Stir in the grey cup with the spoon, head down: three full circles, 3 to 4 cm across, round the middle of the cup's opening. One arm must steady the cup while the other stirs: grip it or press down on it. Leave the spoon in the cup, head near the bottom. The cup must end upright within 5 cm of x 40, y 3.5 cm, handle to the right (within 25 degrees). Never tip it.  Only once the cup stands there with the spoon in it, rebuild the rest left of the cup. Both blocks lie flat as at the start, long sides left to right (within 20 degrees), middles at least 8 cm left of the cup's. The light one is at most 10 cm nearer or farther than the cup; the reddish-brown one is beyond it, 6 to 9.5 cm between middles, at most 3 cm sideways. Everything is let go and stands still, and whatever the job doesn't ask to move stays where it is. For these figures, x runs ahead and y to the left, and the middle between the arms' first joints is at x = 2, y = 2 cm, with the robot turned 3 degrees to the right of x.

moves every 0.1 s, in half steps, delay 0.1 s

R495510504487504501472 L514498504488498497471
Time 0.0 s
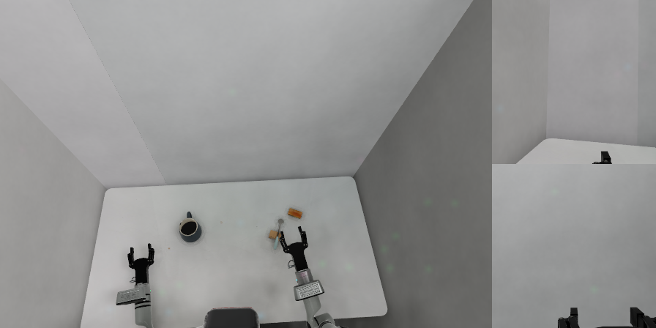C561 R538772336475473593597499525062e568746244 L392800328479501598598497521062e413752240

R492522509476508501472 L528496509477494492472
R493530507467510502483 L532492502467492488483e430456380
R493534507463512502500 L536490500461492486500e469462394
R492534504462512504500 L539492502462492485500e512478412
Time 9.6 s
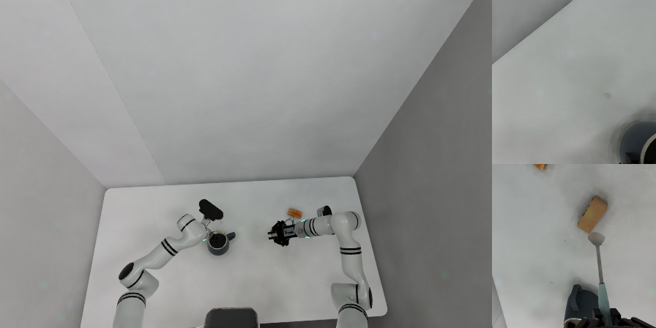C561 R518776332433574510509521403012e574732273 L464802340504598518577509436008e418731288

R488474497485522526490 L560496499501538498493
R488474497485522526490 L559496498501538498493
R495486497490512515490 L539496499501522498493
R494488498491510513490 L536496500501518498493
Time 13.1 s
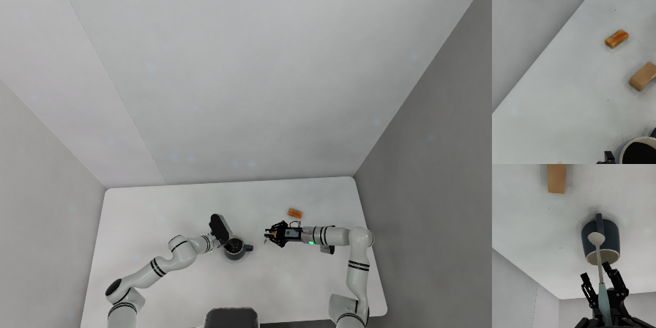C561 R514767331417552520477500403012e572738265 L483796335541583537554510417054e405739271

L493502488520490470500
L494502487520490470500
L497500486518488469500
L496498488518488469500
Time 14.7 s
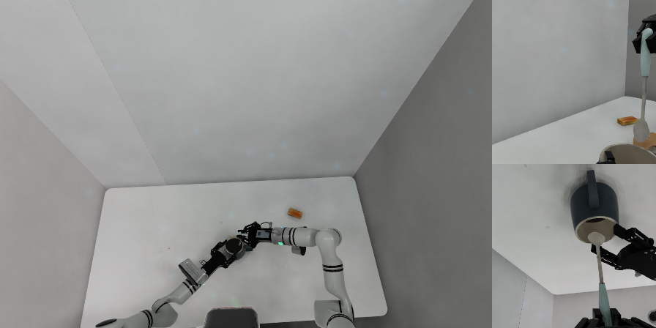C561 R488767330417552520477500403012e562741264 L482799327566521572573500432054e399745250

R468550498 L502512501
R488556497 L498510499
R501540498e521496497 L497512498
R500532500e528494501 L498510499
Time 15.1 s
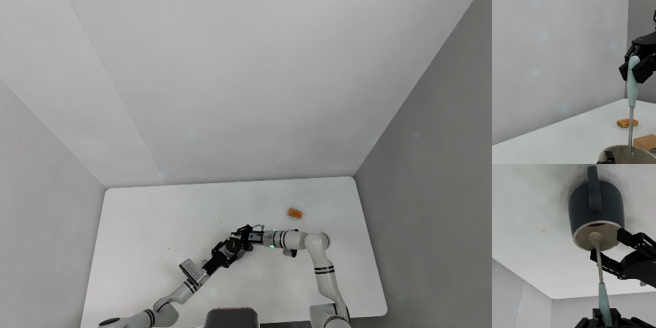C561 R483776330417552519478501403012e560743263 L483799328567520572573499432054e400746251

R505534503 L498510499
R504536501 L497510498
R499528497 L497510498
R499516497e518494505 L498510499
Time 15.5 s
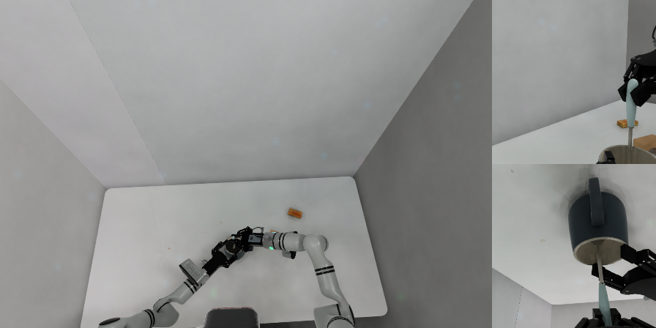C561 R483782331417552520477501403012e563742262 L483799328567520572573499432054e400746251

R498512499e524492506 L498510499
R505514503 L498508499
R504516501 L497510498
R501516498 L497510498
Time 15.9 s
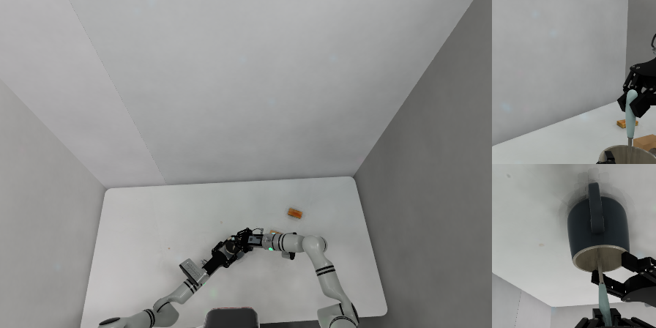C561 R483785331417552520477501403012e565742262 L483799328567520572573499432054e400746251

R498516499 L497508498
R498514499e514492507 L497508498
R498508499e519490508 L497510498
R505504503 L497510498
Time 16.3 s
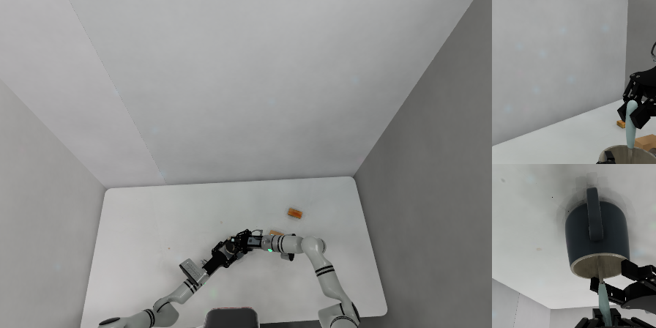C561 R483788330417552520477500403012e566741263 L483799328567520572573499432054e400746251

L497510498
L497508498
L497508498
L497510498
L498510499
L497508498
L497510498
L497510498
L497508498
L497508498
L497510498
L497510498
R496498488 L497510498
R492498476 L497510498
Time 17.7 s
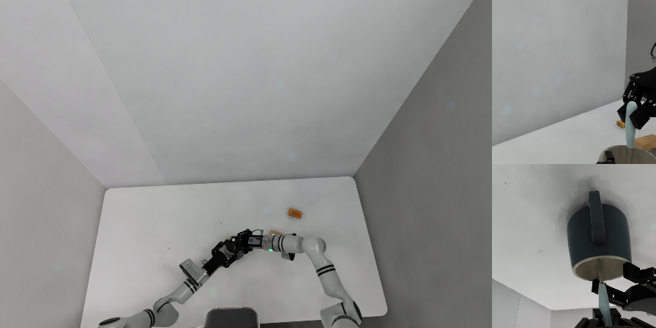C561 R483788330417552520477500403012e567741263 L483799328567520572573500432054e400746251

R508500477 L497508498
R524502482 L497508498
R529502500e528490501 L497510498
R528502516e525484516 L497510498
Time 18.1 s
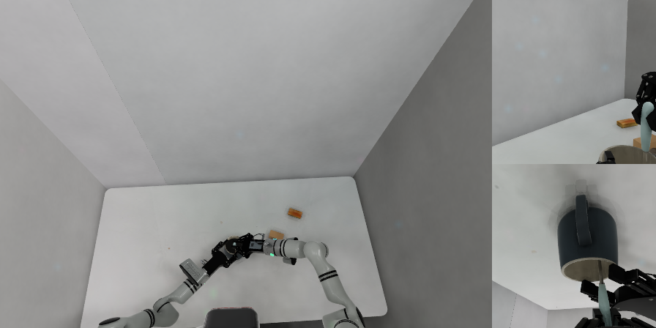C561 R485788326417552519478500403012e569741260 L483799328567520572573500432054e400746251

R518500531 L497510498
R507498533 L497510498
R490498529 L497508498
R481500526 L497508498
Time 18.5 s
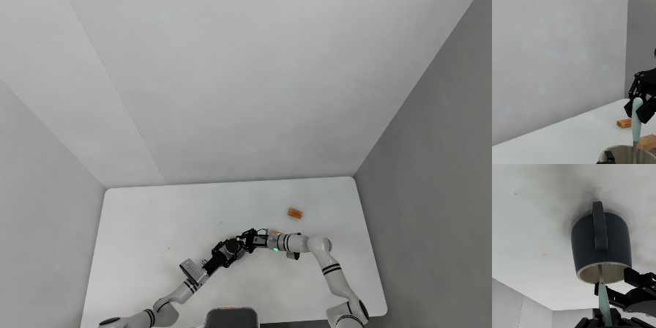C561 R487788332417552520477500403012e571739264 L483799328567520572573500432054e400746251

R471498515 L497510498
R466498504 L497510498
R469500489 L497510498
R471500479 L497508498
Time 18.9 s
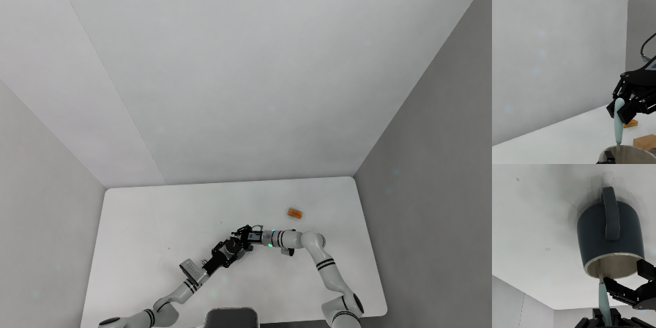C561 R482788334417552520477500403012e568738267 L483799328567520572573500432054e400746251

R485500471 L497508498
R496502466e519504479 L497510498
R511502472e526500479 L497510498
R524502478 L497508498
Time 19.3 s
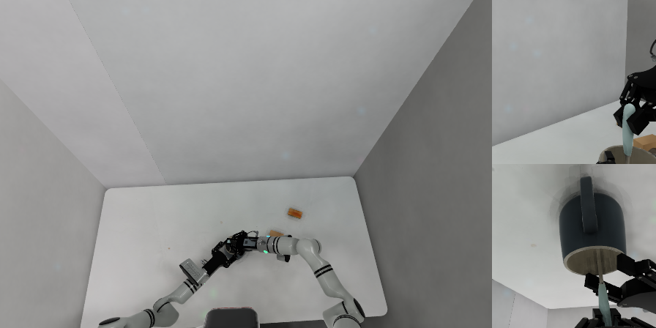C561 R479787328417552519478500402012e569740263 L483799328567520572573500432054e400746251

R532502488 L497510498
R533502493 L497510498
R532500509 L497508498
R528502519 L497510498
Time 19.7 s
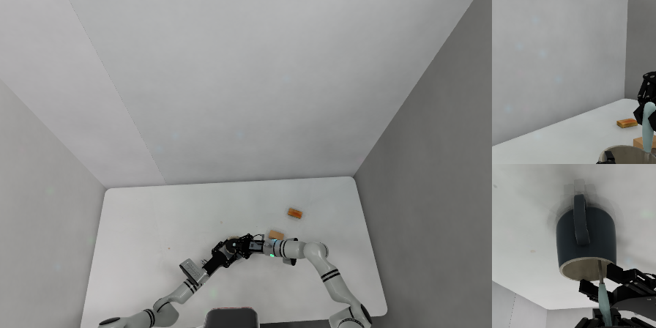C561 R486788326417552520477501403012e573739261 L483799328567520572573500432054e400746251

R515500529 L497510498
R504500534 L497508498
R490498529 L497510498
R481498526 L497510498
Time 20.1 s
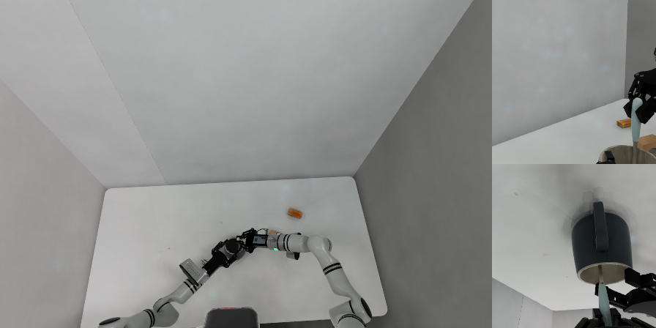C561 R488788332417552520477501403012e573738265 L483799328567520572573500432054e400746251

R470498514 L497508498
R466498504 L497510498
R469500489 L497510498
R473498480 L497508498
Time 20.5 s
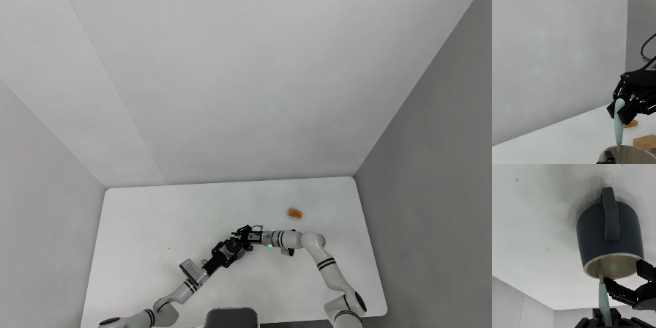C561 R481787334417552520477500403012e570738267 L483799328567520572573500432054e400746251

R484502470 L497510498
R496504466 L497510498
R511502472e523502477 L497508498
R521500475e528498480 L497510498
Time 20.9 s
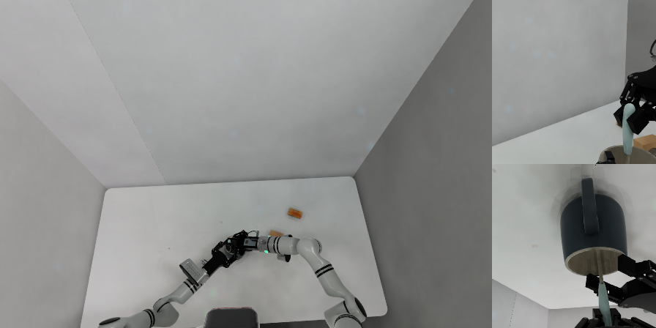C561 R479787327417552519478500402012e571739263 L483799328567520572573500432054e400746251

R534502489 L497510498
R534502496 L497508498
R532500509 L497510498
R528500519 L497510498
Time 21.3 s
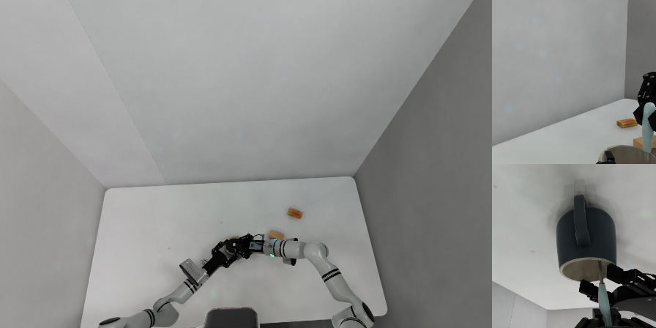C561 R485788326417552519478501403012e574738261 L483799328567520572573500432054e400746251

R516500530 L497508498
R504500534 L497508498
R490500529 L497510498
R479498525 L497510498
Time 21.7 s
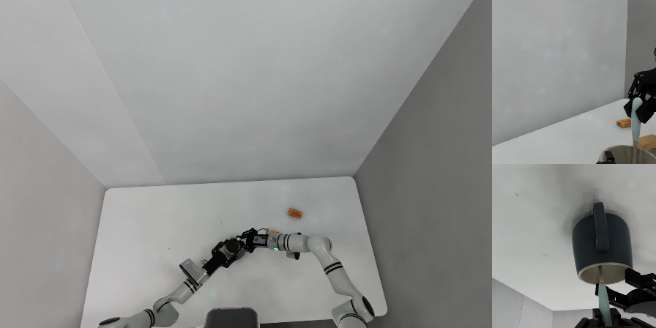C561 R488788333417552520477501403012e574737266 L483799328567520572573500432054e400746251

R468496512 L497510498
R466498504 L497510498
R469502489 L497508498
R473500480 L497508498
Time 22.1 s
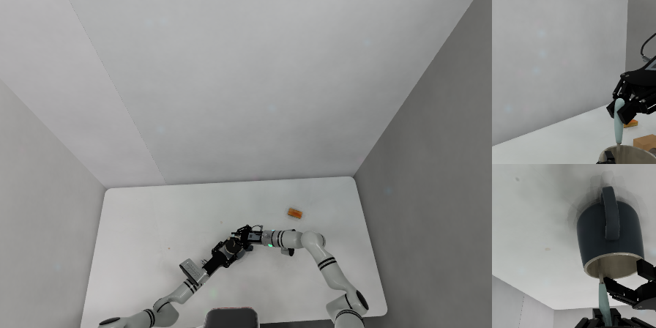C561 R482788334417552520477500403012e571737268 L483799328567520572573500432054e400746251

R484500470 L497510498
R496502466 L497510498
R511502472 L497510498
R521502475 L497510498
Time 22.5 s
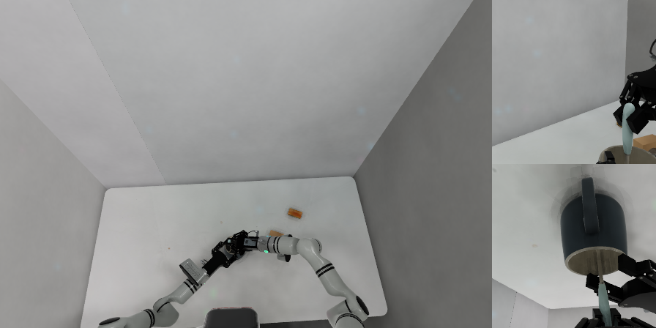C561 R479787328417552519478501403012e572738264 L483799328567520572573500432054e400746251

R532502485 L497510498
R536504493 L497508498
R532502509 L497510498
R527502520 L497510498
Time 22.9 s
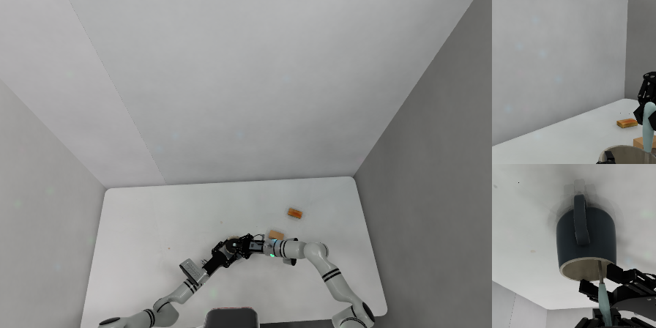C561 R485788326417552519478501403012e575738261 L483799328567520572573500432054e400746251

R515500529 L497508498
R505498532 L497510498
R496500528487506498490 L497510498
R492504523478512497490 L497508498
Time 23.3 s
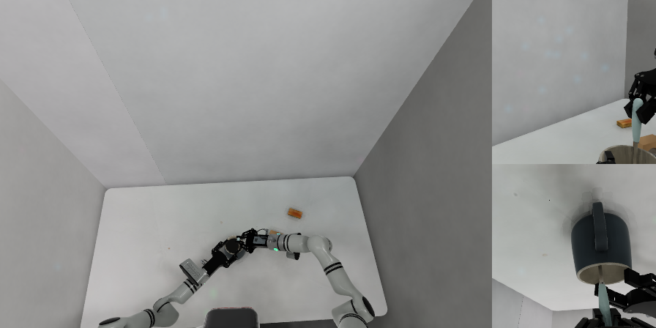C561 R488788332417553519476498403012e574736266 L483799328567520572573500432054e400746251

R490506522476512496490 L497510498
R489510524473514494490 L497510498
R488510526473514494490 L497508498
R488510521476512494490 L497510498
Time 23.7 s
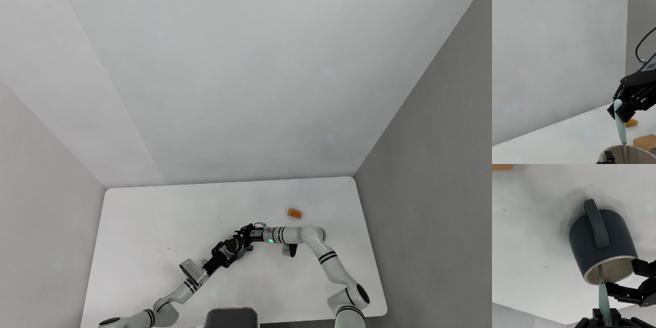C561 R485789337420558517466480408012e571733273 L483799328567520572573500432054e400746251

R494508513483508496490 L497510498
R493504510488506497490 L497508498
R495506511485508497490 L497510498
R492504512487506498490 L497510498
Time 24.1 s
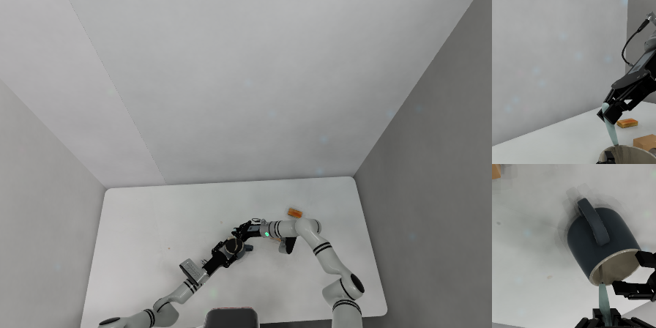C561 R484791341424563515458469415012e567730280 L483799328567520572573500432054e400746251

R493506507488506500490 L497508498
R492504509488506500490 L497510498
R492504509487506498490 L497510498
R493502507489506498490 L497510498
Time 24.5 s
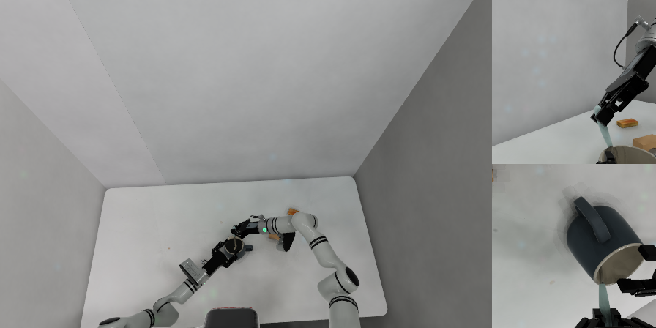C561 R483792342425565513454463419012e564727283 L483799328567520572573500432054e400746251

R493500503 L497510498
L497508498
L497510498
L497510498
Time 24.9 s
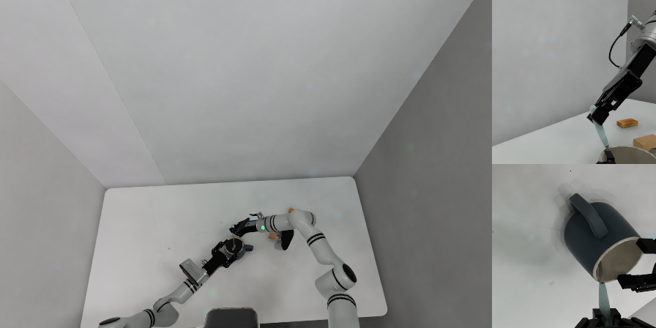C561 R482792343426566512452460422012e562726285 L483799328567520572573500432054e400746251

L497510498
L497510498
L497508498
L497508498
L497510498
L497510498
L497510498
L497510498
L497508498
R500500500500500500523 L497508498
R500500500500500500523 L497510498
R501500498500500500518 L497510498
L497510498
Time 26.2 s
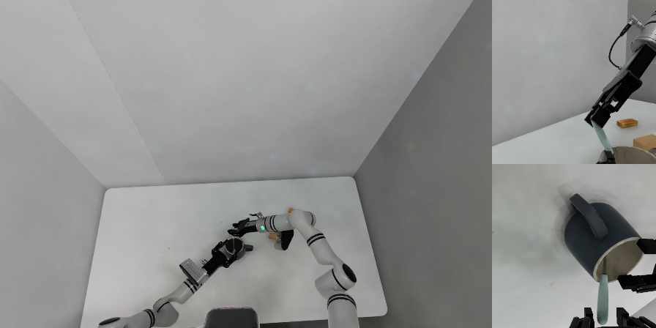C561 R482792343426566512452460422031e562726285 L483799328567520572573500432054e400746251

L497510498
L497510498
L497510498
R516484498 L497492498
R531466496 L497476498
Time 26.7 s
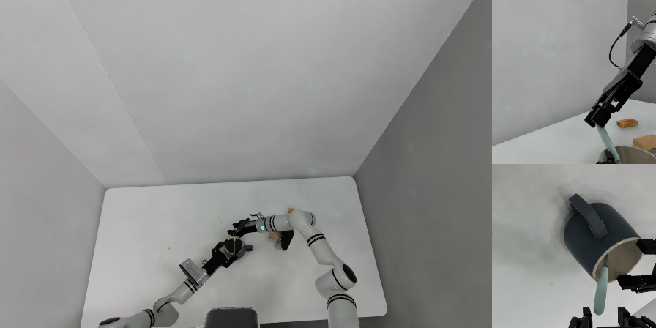C561 R483792343426566512452460422033e563726285 L483799327567520571573500432054e399745250

R543466500503494495528 L475466479
R548472500505490492528 L455460466
R538476501504490493517 L455474466
R532492506510482488500 L454482475489498510500
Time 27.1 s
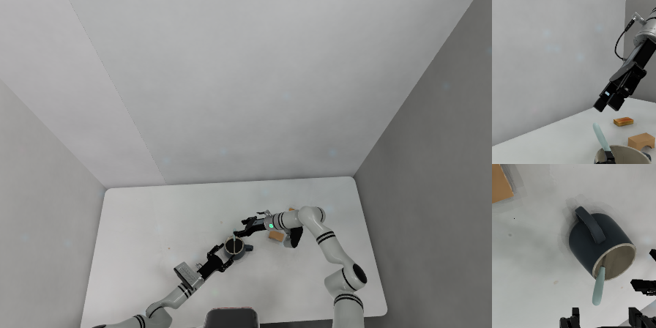C561 R492785342428569509455464418061e568722286 L477795321567523571573500432054e391740244

R531508511515476481500 L449484479479496517500
R533516512514474478500 L444492487474494521500e460460430
R536518511513472477500 L451502487471494522500e483476427
R534516513513472477500 L458500487473496523500
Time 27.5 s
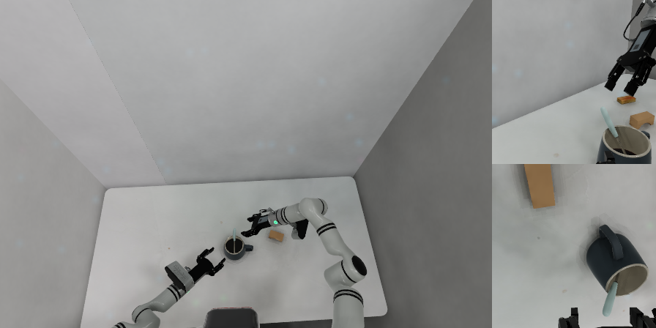C561 R498788344436577504466477409061e567718290 L469794318561542567574500433054e384735234

R533514512514472478500 L460500488472496520500
R533516512515472477500 L464500489472494520500
R534516513515474477500 L465500491472494520500
R533514512514474478500 L468498494474496521500e497508534
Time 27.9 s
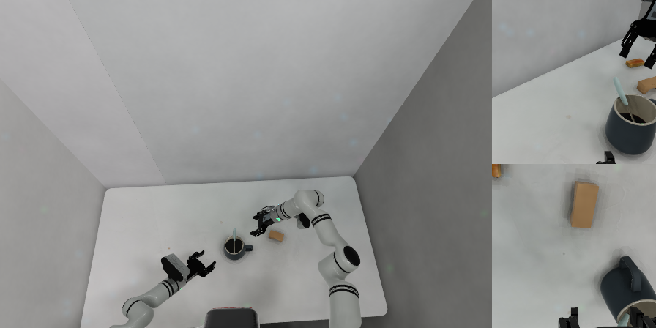C561 R505792346449586501483492402061e562712295 L459796315549566557577498436054e387735225

R534516513514472478500 L468494498476498522500e482500560
R533516512514472478500 L463492502477500523500
R531516511514472478500 L466494501477500523500
R530518513515472477500 L468494501476500522500
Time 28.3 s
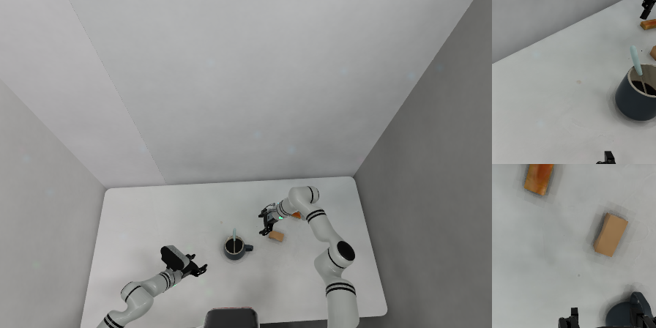C561 R514796349465594502506504400061e558709297 L450798312533586539579498439054e386736238

R532518514515472477500 L470492502477500521500
R530516513514470478500 L467494502477498521500
R532516514514472478500 L467494500476498522500
R530516513516472479500 L474492502481500518500
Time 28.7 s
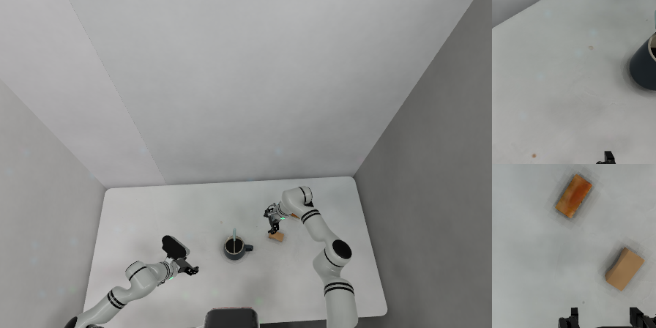C561 R520800351479598506525511404061e557708297 L442798310518596523581499441054e385733254

R530516513516472479500 L482492505486500515500
R536518511514472478500 L495494508494500506500
R534518513515472477500e507520490 L506494509
R534518513515472477500e509522489 L508496505
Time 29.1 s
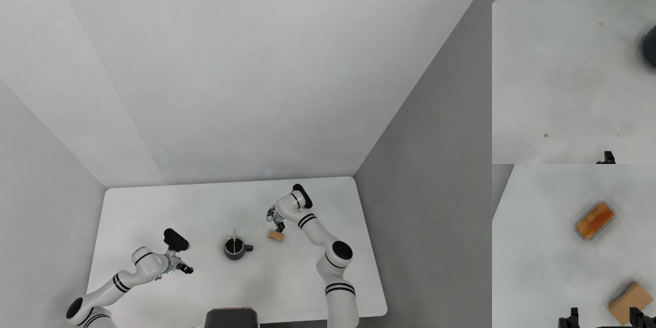C561 R528803354494599515549516414061e559710296 L438798310509599513581501441054e386730264

R532520509514470478500 L509494508
R532518509514472478500 L509494508
R534518510514472478500 L509494508
R533516515514472478500 L507496504
